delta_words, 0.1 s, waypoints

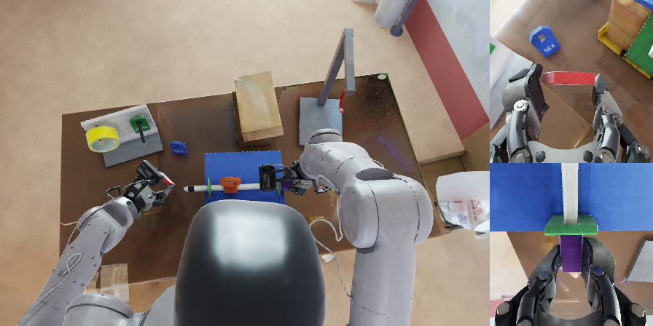R 145 1051 332, -23 97 -1, -5 0 100, 24. L -230 1082 355, 47 53 71, 75 19 -64, 54. Camera 1224, 1 93 35, 100 -1 0

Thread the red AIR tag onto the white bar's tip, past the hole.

R away 1 tipleft 1 close 24 L right 4 up 2 near 10 cw 9 tipleft 1 close 40
